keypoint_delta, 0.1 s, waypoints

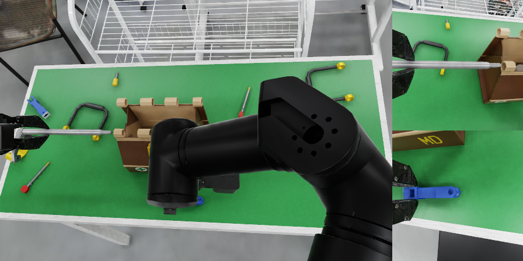R -200 846 210, -25 97 0, -1 0 -100, 19. L -483 723 356, 31 86 40, -8 44 -89, 14. Camera 915, -15 90 41, 99 16 0

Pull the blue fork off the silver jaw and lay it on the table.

R501500500499501519497500477 L500500499501495513498507488
